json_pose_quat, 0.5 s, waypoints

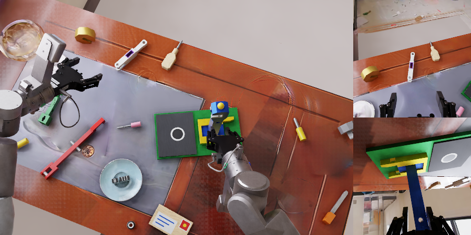R 444 -45 134, 63 36 -69, -37 92 15, 32. L 467 328 180, 78 -25 -58, -28 -96 3, 70. Camera 149 -37 1093, 29 11 -95, 35 -94 0
{"right": {"position": [0.444, -0.045, 0.134], "rotation": [0.369, -0.144, 0.907, 0.141], "gripper": 0.032}, "left": {"position": [0.467, 0.328, 0.180], "rotation": [0.080, 0.881, -0.119, 0.451], "gripper": 0.070}}

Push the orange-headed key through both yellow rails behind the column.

{"right": {"position": [0.416, -0.110, 0.124], "rotation": [0.335, 0.181, 0.837, 0.393]}}
